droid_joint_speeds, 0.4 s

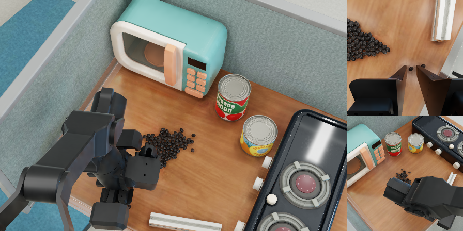R joints 22 93 51 -48 12 89, 253 63 17, 8 -19 -98, -93 -38 0, 17. Camera 11 -173 853, 45 25 -86, 49 -87 0

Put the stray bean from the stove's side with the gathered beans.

[-0.14, 0.07, 0.35, -0.26, 0.00, -0.14, 0.81]
